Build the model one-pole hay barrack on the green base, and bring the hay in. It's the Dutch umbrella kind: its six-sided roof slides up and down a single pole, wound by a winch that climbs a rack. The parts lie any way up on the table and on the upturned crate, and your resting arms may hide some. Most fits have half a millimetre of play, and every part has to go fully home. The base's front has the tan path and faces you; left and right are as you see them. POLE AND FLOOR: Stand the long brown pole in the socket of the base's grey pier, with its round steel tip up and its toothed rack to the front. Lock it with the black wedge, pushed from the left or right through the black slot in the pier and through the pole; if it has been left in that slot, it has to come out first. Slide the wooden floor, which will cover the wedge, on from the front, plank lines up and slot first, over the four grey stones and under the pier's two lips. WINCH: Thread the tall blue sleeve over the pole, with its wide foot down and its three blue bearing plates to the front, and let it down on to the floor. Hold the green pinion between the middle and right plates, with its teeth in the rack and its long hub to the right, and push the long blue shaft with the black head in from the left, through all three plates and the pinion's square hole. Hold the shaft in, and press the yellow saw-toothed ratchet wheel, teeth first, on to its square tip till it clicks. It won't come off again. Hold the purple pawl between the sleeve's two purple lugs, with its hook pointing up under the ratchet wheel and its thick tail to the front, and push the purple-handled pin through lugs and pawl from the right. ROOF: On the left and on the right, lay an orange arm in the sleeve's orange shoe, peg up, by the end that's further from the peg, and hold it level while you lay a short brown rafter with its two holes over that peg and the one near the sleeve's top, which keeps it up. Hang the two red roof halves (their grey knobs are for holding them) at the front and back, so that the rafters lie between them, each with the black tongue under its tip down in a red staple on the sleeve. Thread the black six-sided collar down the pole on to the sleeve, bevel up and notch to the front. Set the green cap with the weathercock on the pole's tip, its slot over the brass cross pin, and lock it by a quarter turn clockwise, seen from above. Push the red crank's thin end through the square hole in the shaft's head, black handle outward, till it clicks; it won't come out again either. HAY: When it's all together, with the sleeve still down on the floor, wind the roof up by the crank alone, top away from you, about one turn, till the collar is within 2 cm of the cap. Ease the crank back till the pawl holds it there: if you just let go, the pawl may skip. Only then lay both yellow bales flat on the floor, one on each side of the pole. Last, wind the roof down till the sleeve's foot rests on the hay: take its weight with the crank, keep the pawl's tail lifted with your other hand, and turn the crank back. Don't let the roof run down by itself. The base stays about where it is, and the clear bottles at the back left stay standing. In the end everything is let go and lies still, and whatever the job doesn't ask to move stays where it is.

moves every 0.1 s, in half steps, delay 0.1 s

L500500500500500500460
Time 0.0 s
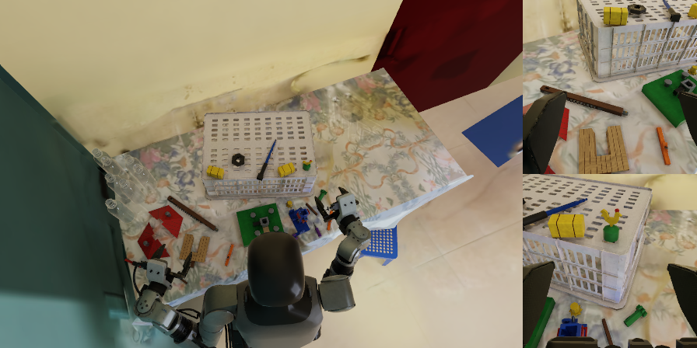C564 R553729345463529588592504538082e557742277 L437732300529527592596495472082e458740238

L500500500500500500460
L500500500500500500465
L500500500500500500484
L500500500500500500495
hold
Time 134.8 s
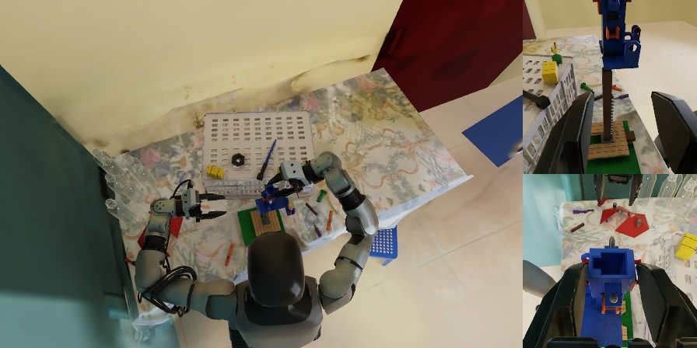C564 R505702334417552478475502597034e566694309 L473714328598514512512499401041e430702275

R491480508503500505490
R496478505505502506490
R499478504504502508490
R499476504504500508490
R499476504504500508490
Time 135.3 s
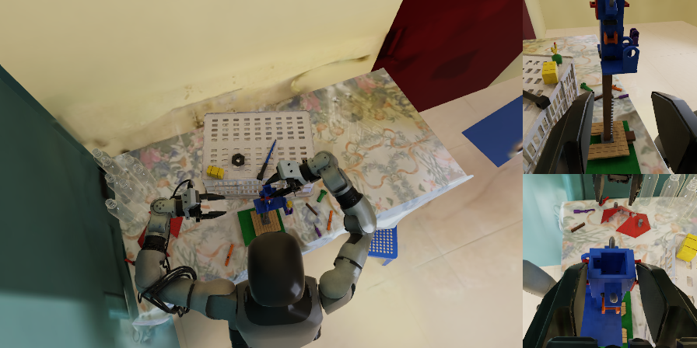C564 R504703335418552477474502597034e565694310 L473714328598514512512499401041e430702275

R501474504504502508490
R499476504505502506490
R499476504505502506490
R499476504502502507490
R499476504502502507490
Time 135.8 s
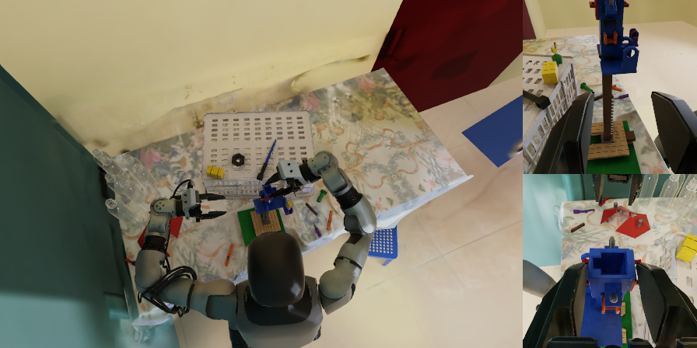C564 R504703335417552477475502597034e565694310 L473714328598514512512499401041e430702275

R499476504502502507490
R499476504504502508490
R499476504504502508490
R499476502503500505490
R499480502
R499480502
R499484502
R499486502
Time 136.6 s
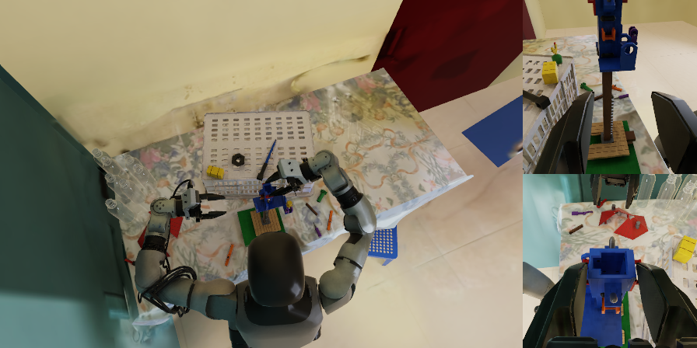C564 R504702335417551478475501597034e565693310 L473714328598514512512499401041e430702275

R499486502
R499486502
R499486502
R499486502
R499486502
R500490500
R498492499
R498494499
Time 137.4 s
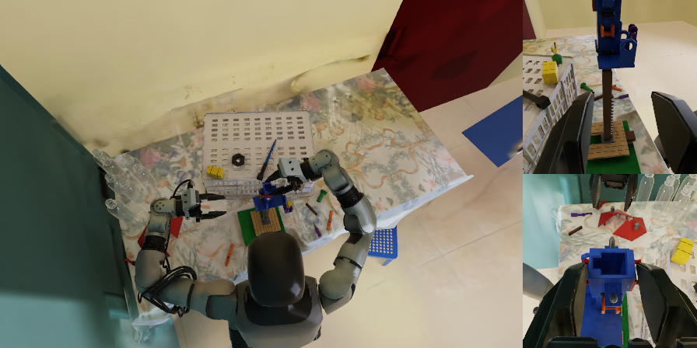C564 R504700335416550478475500597034e565693310 L473714328598514512512499401041e430702275

R500496500
R500496500
R500496500
R500496500
R500496500
R500496500
R500496500
R500496500
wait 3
R498510499e503506499
R496532499497502497490e503516499
R495540496495502494490e504518499
R497528497e502512501
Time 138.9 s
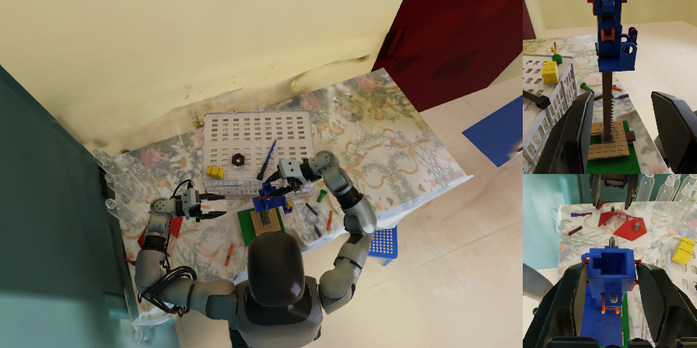C564 R503703335416550478476501597034e565694309 L473714328598514512512499401041e430702275

R498516499
R500512500
R500510500
R500510500
R500508500
R500508500
R500508500
R500508500
R500508500
R500508500
R500508500
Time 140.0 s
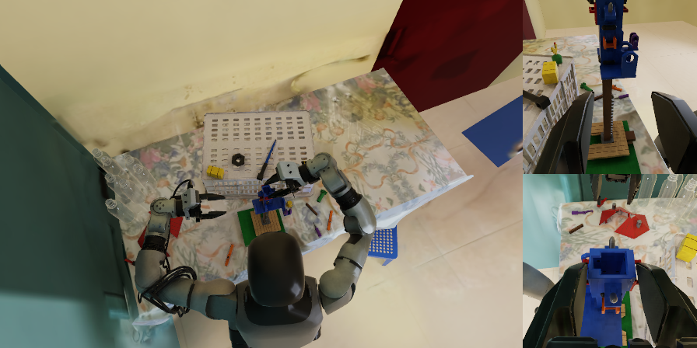C564 R503704335417551478475502597034e565695309 L473714328598514512512499401041e430702275

R501508503
R501508503
R500506500
R500506500
R500506500
R500506500
R500506500
R500506500
R500506500
R500506500e500502500
R501506503e500502500
R501506504e500502500
R501506504e500502500
hold
